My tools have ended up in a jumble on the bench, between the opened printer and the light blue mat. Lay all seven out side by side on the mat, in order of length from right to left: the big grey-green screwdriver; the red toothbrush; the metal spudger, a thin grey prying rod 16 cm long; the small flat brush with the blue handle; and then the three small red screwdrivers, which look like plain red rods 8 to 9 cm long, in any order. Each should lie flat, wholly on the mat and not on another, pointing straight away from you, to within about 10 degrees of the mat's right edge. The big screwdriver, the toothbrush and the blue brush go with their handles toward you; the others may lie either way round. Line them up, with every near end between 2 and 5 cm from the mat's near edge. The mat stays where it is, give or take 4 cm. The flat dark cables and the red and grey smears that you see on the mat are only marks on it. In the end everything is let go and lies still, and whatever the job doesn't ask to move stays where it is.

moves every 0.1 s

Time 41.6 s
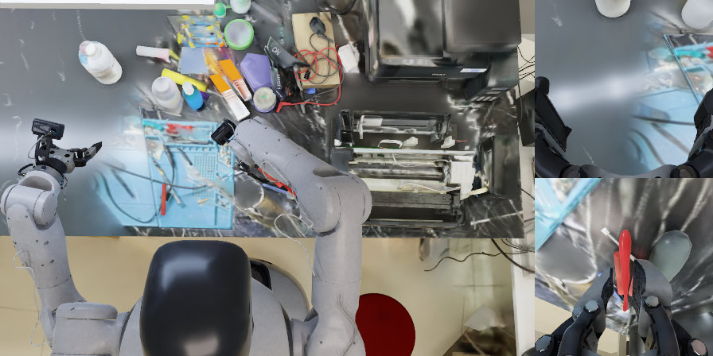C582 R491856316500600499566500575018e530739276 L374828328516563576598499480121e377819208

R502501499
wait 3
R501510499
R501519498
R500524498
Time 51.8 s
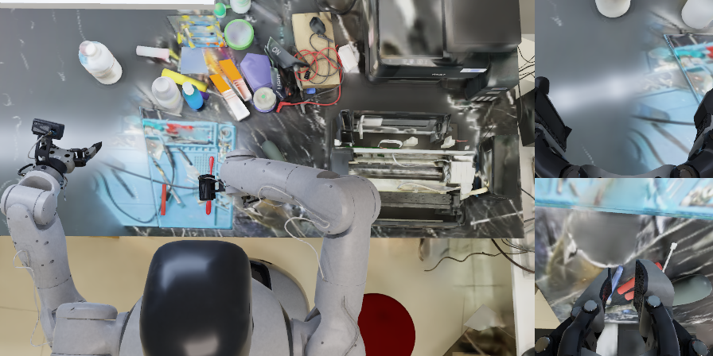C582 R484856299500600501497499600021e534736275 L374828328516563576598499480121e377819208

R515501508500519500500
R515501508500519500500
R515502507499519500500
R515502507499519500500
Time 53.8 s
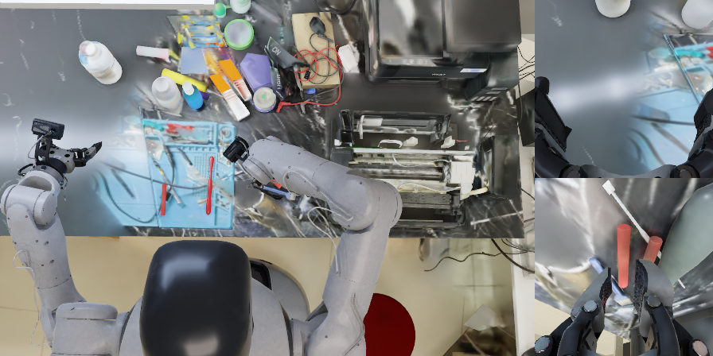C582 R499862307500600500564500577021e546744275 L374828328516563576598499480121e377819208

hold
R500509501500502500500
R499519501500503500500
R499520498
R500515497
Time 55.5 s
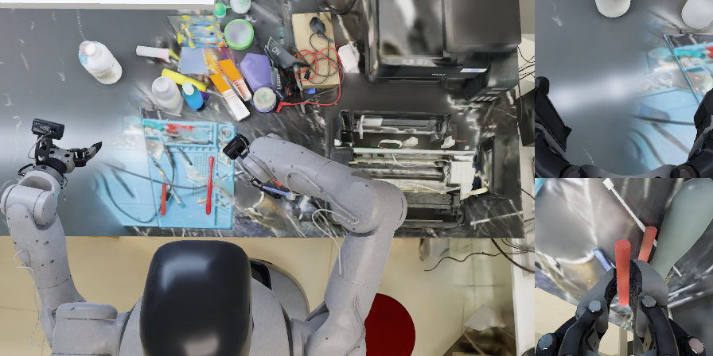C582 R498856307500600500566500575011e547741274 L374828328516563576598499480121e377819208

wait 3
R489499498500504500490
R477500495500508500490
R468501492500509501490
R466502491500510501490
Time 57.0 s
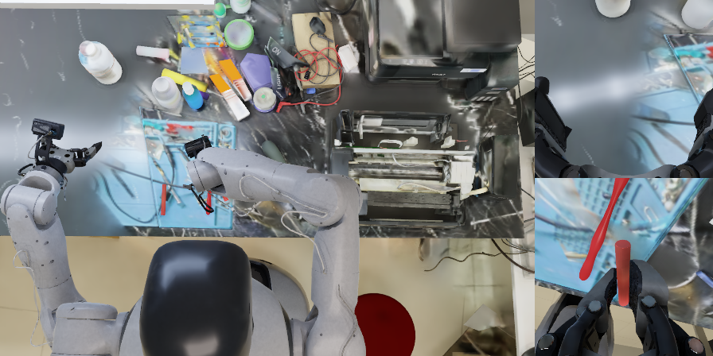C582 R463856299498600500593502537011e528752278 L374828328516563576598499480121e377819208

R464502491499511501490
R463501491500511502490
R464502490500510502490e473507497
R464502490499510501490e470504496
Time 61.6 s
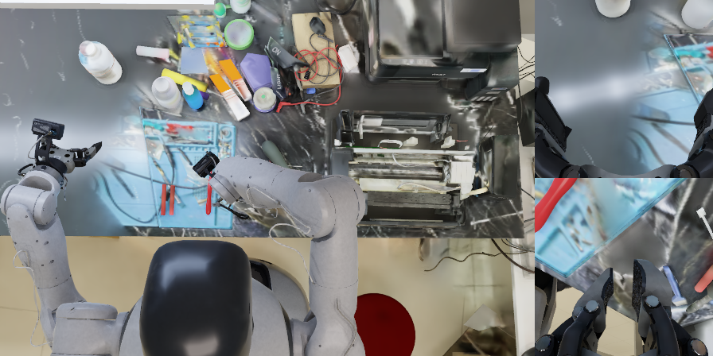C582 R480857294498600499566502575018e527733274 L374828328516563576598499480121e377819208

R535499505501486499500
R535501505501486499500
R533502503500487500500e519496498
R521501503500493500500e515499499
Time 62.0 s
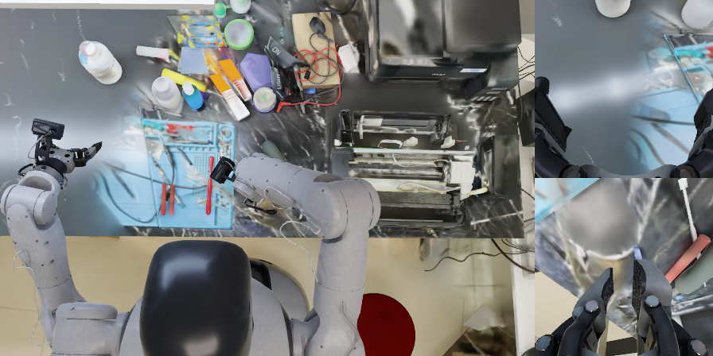C582 R493858296499600500550501587018e532730273 L374828328516563576598499480121e377819208

R516503502500495500500
R517505502501493500500
R518505502500494500500
R514503501500495500500
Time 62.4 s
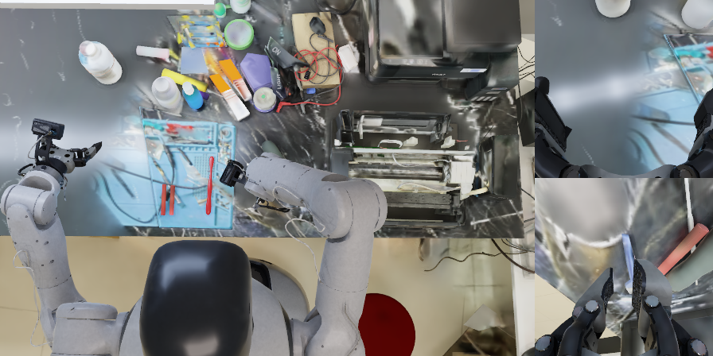C582 R499860296500600500541500591018e535731273 L374828328516563576598499480121e377819208

R510503502501496500500
R508503501500497500500
R507503501500497500500
R506503501
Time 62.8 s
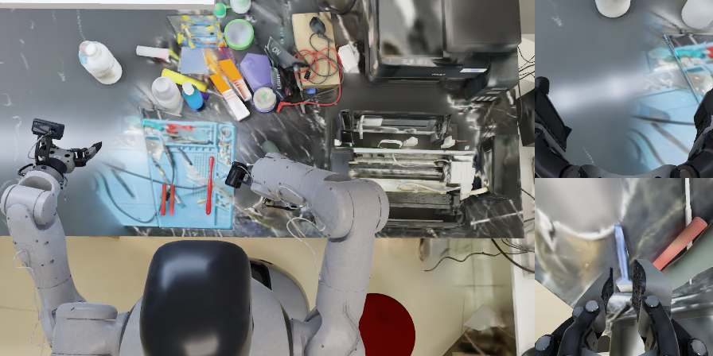C582 R502861297500600500536500593018e536731273 L374828328516563576598499480121e377819208

R505503500500498501500
R505503500
R506503500500498500500
R503502500
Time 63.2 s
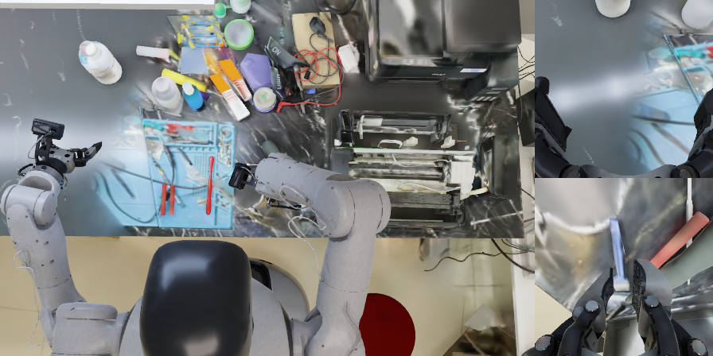C582 R505862297500600500533500594018e537731273 L374828328516563576598499480121e377819208

hold
hold
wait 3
R499509497500498501500
R498517495500496501500
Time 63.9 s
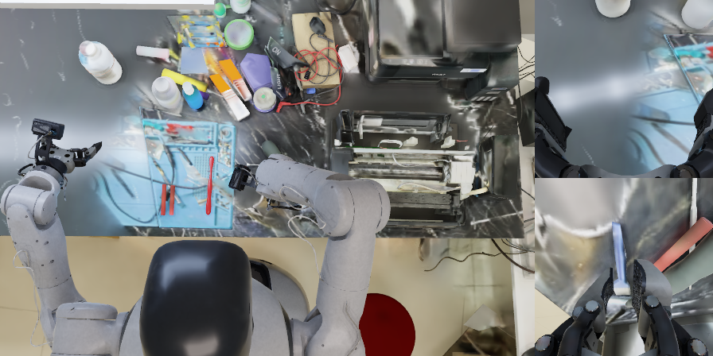C582 R504865296499600500531500595018e536732273 L374828328516563576598499480121e377819208

R500517496
R500513499
R500507501500500499482
R500502501500500499482
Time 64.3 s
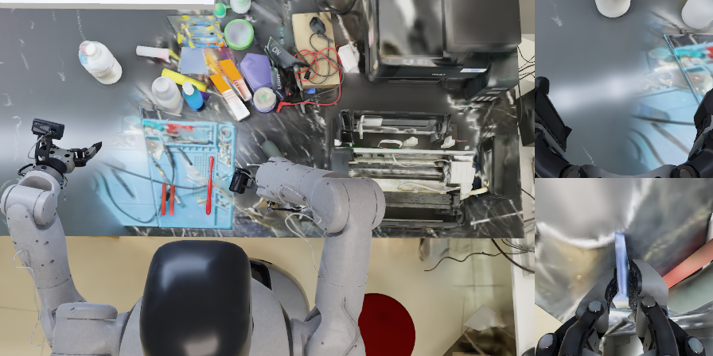C582 R504869295499600500530500596011e535736275 L374828328516563576598499480121e377819208

R500500501500500500490
R500500500500500500490
R500500500500500500490
R500491500
R500481500
R500469502
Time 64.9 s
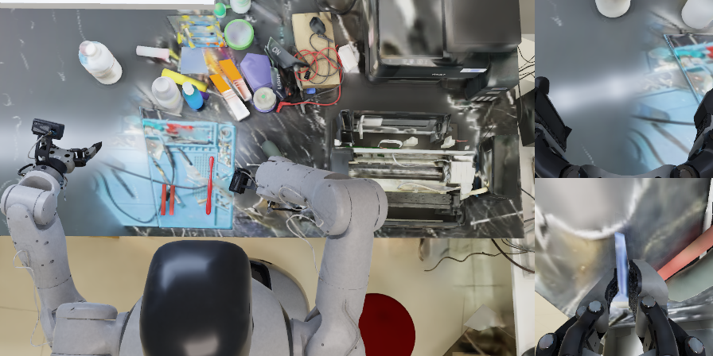C582 R504864295500600499530501596011e536733273 L374828328516563576598499480121e377819208

R500463502
R499476503
R499491503
hold
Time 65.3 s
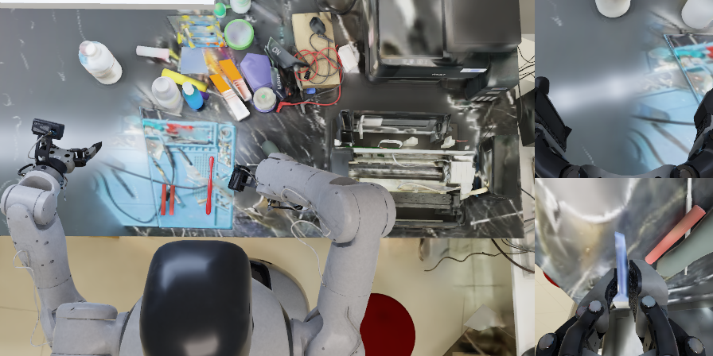C582 R504857296499600500530500596011e537726271 L374828328516563576598499480121e377819208

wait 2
R491499499500493500490
R482499498500485500490
R476500497500481500490
R475501497500481500490
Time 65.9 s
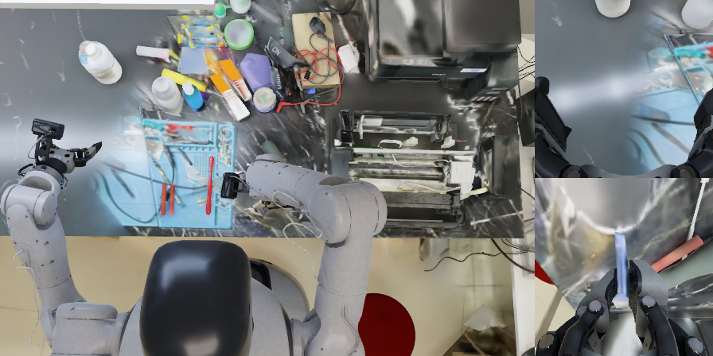C582 R498856295500600499509501600011e533727271 L374828328516563576598499480121e377819208

R474501497500480500490
R474501497500480500490
R474501497500480501490
R474501497500480501490
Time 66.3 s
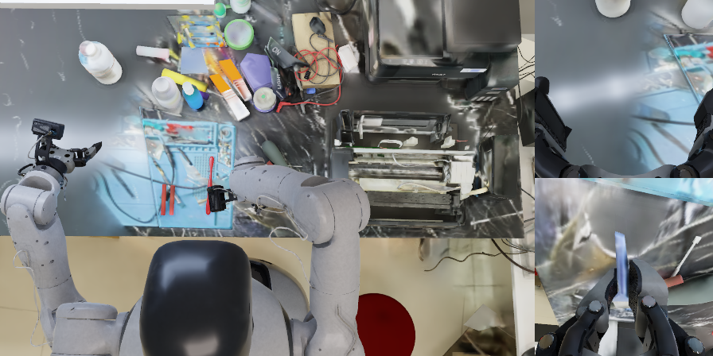C582 R488856293500600499480501598011e526728271 L374828328516563576598499480121e377819208

R474501497501480500490
R473501496501480500490
R473501496500480500490e491510504
R474501496499480500490e495512505
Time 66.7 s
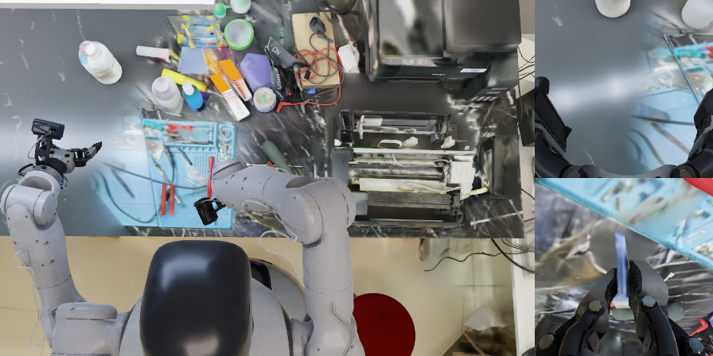C582 R478857292501600500452500588011e520730272 L374828328516563576598499480121e377819208

R473501496499481501490
R473501496500481501490
R473501496500481501490
R474501496500480501490e495515505
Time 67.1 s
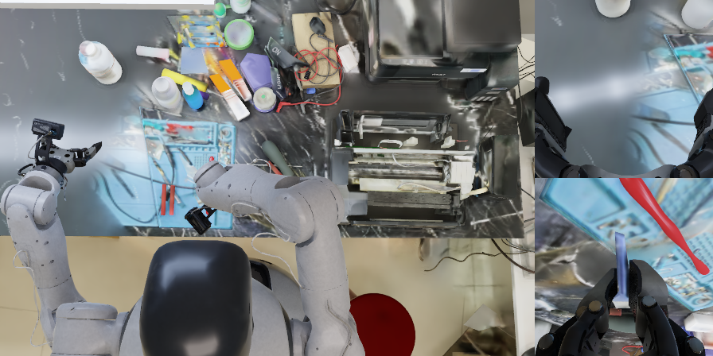C582 R468857291500600500429500570011e516733273 L374828328516563576598499480121e377819208

R474501496500480500490e497517506
R473502495499482501490
R472502495499481501490
R473501494499480501490
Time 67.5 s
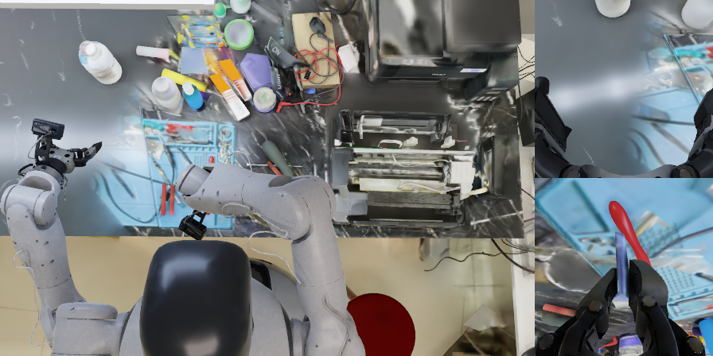C582 R458857290500600499411500547011e513739274 L374828328516563576598499480121e377819208

R473501495500481501490
R474501495500481500490
R473503494499480500490e486515499
R473505495499481501490e484515498
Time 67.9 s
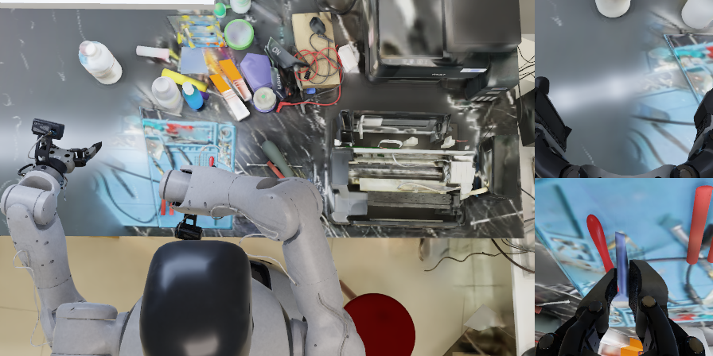C582 R448857289500600499402500519011e507743273 L374828328516563576598499480121e377819208

R483504495499490501490
R490508497500494500490
R492513498500493500490
R492515497500494500490
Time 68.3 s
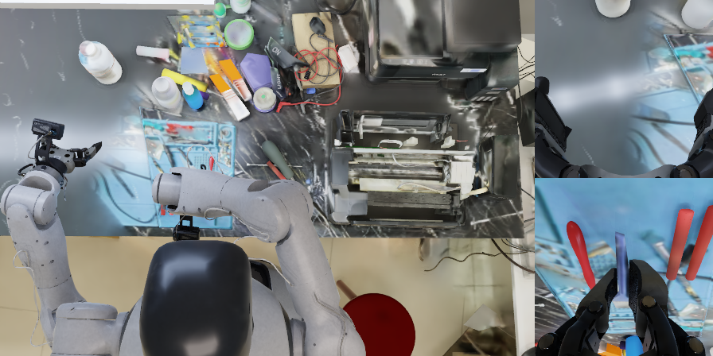C582 R444861288500600499400500508011e503747273 L374828328516563576598499480121e377819208

R493512497500495500490
R495508498500497500490
R497507499
R499508499
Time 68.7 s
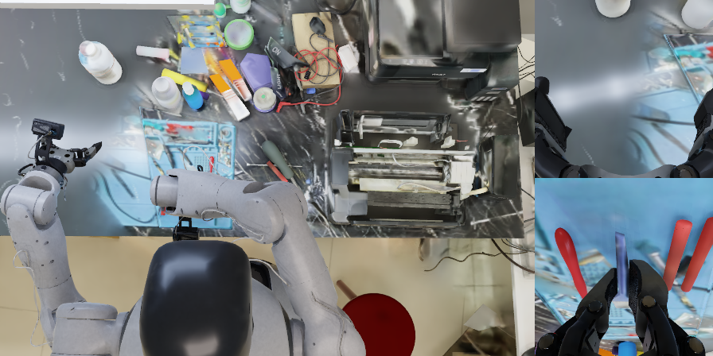C582 R442864287500600500400500505011e501750272 L374828328516563576598499480121e377819208

R499508498
R499507499
R499507500
R499506500e503509502
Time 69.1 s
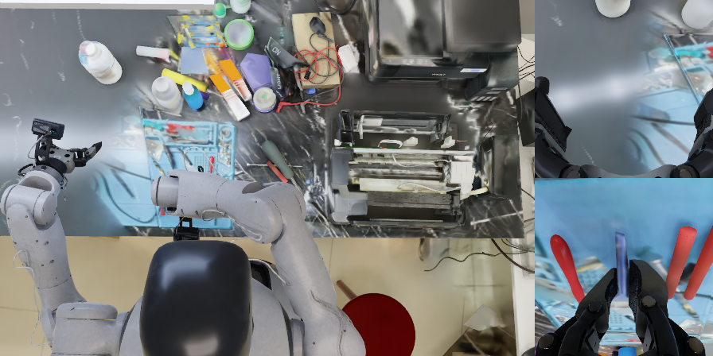C582 R442867287500600500400500505011e501752272 L374828328516563576598499480121e377819208

R499503499500499500514e503507502
R499501499499500501507
hold
hold
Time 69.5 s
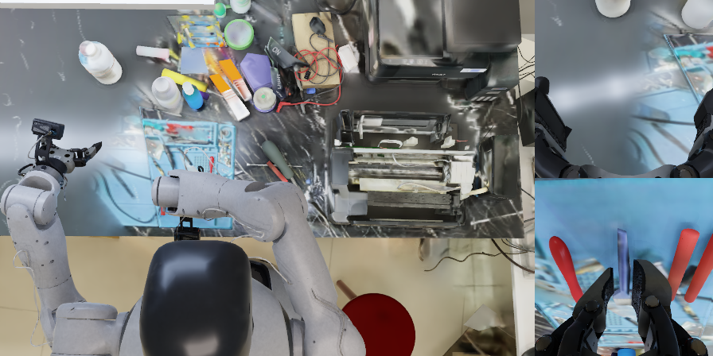C582 R442867287500600499400500504017e502752273 L374828328516563576598499480121e377819208

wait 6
R500479500
R500458500
R508457506501508500500
R516467509501516499500
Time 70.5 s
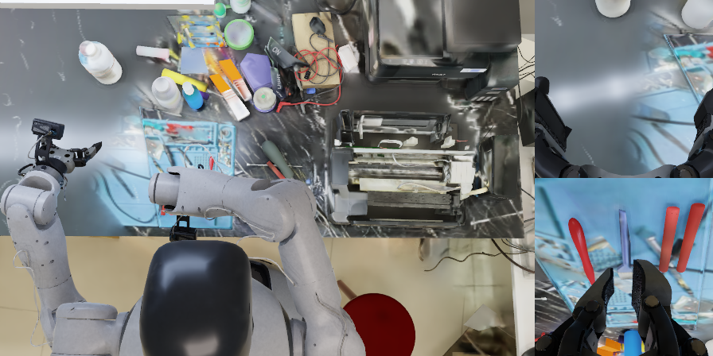C582 R444854287499600499401500513017e506744273 L374828328516563576598499480121e377819208

R521482510500519499519e512478499
R521492509500519499519e508482498
R525498511501519498512
R523500510501519499500
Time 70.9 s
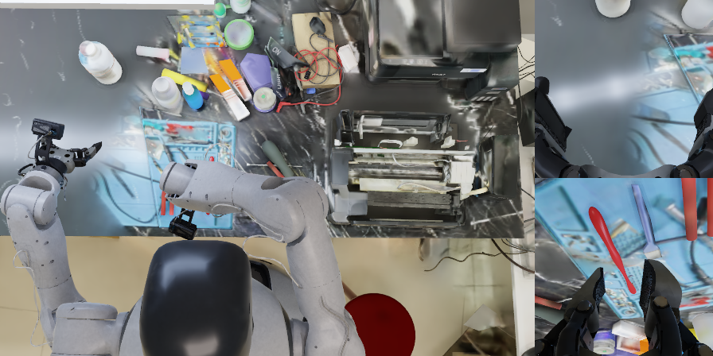C582 R451851290499600498409500541036e510738273 L374828328516563576598499480121e377819208

R523500510501519498500
R523500510500520498500
R523500510500520499500
R524500510501519499500
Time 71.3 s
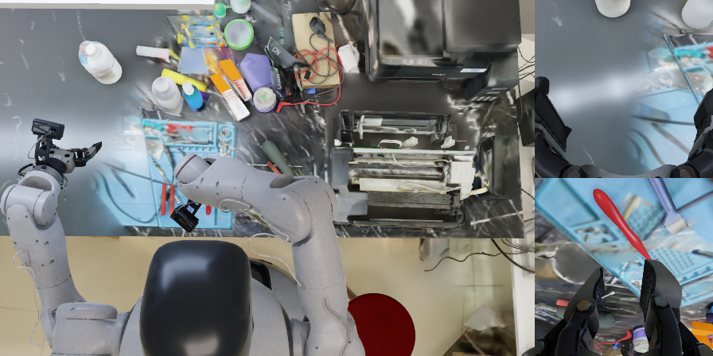C582 R459851294499600498425501566036e514735273 L374828328516563576598499480121e377819208

R524500509501519498500
R523499509500520498500e518500504
R523499509500520498500e520502504
R521500507499520500500
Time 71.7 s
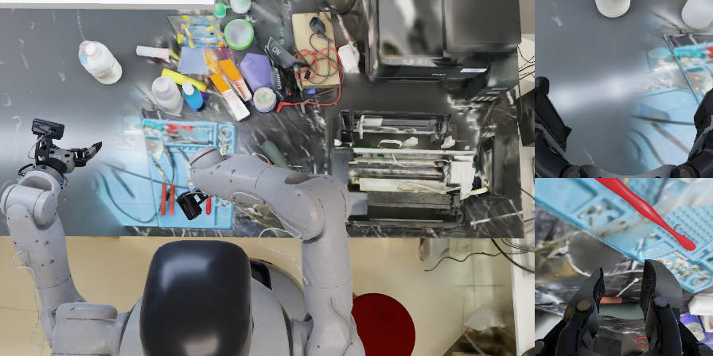C582 R468851297500600498447502585036e520734274 L374828328516563576598499480121e377819208

R521501506500519499500
R523500508500519498500
R523500508500519499500
R523500509500520499500
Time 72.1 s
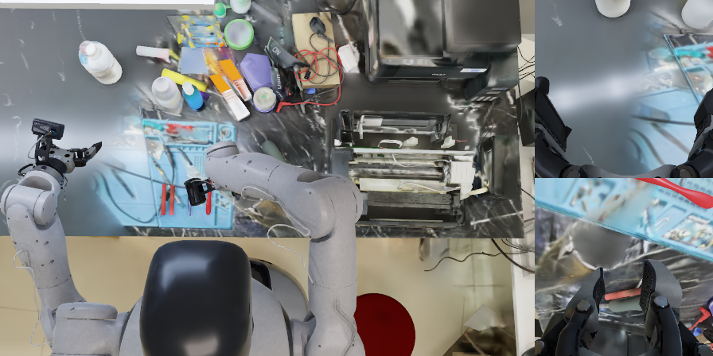C582 R476851301500600497474502596036e525733274 L374828328516563576598499480121e377819208

R523500508500520498500
R523500508500520498500
R523500507500519499500
R523500508500519499500
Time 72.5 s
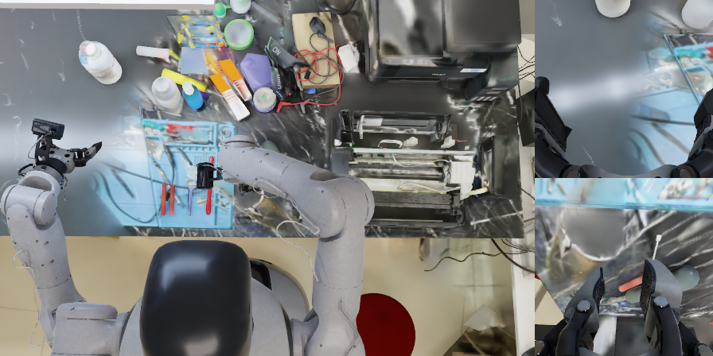C582 R484851304500600497503503600036e531733274 L374828328516563576598499480121e377819208

R523500508500520498500
R522499508500520498500
R522499508500520499500e518503500
R523500508500520499500e519504500
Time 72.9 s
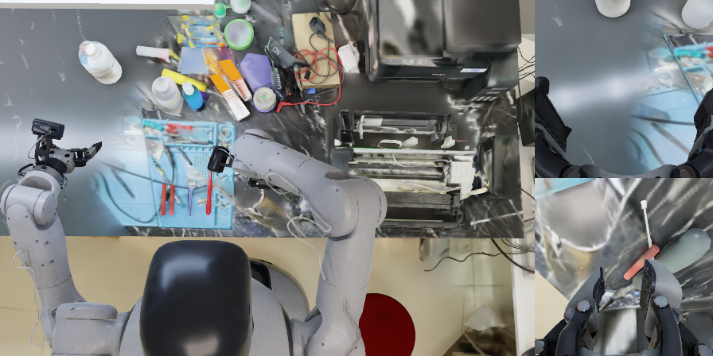C582 R492851307501600498532502595036e536733274 L374828328516563576598499480121e377819208

R521502506499520499500
R521503507500519499500
R522505507500520499500
R522506506499520499500
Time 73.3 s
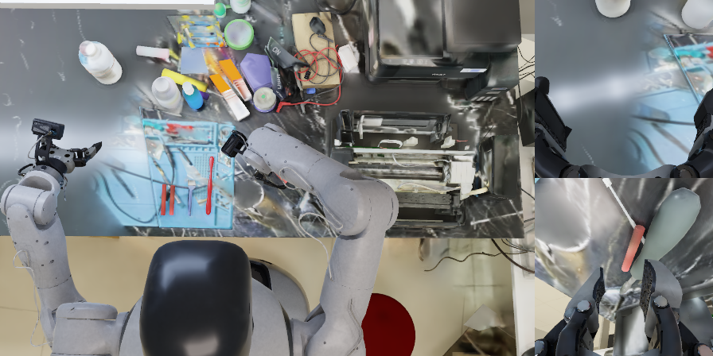C582 R500852311501600497558502581036e542735274 L374828328516563576598499480121e377819208

R514504503499511499500
R512504503500509499500
R512505503500511499500
R513506503500511499500
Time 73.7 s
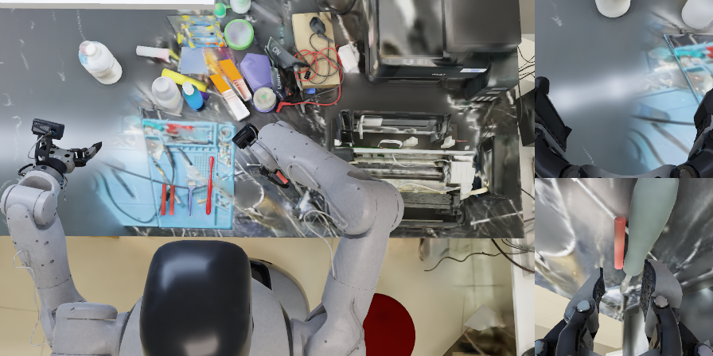C582 R505854312502600497570501571036e544737274 L374828328516563576598499480121e377819208

R509504502500508499500
R507504501499506500500
R507504501499506500500
R508504501500506499500
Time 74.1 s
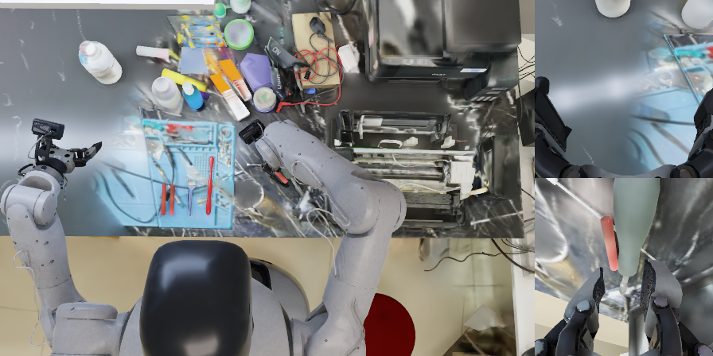C582 R508855313502600497577501564036e546738274 L374828328516563576598499480121e377819208

R507504501500505499500
R506504501500505500500
R506503501500505500500
R504502500
